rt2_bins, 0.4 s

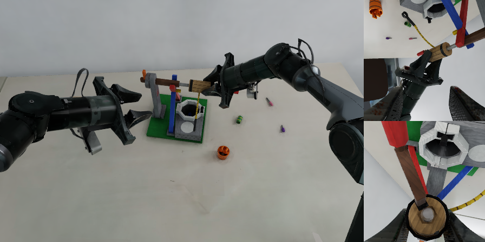R 477 -75 183, 31 66 -68, -95 21 -23, 36. L 338 103 280, 46 -71 -53, 88 45 16, 48. Camera -2 27 714, 56 -3 -83, -5 -100 0

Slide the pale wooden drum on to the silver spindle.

0 130 136 128 128 128 128 196 128 128 128 128 128 128 132
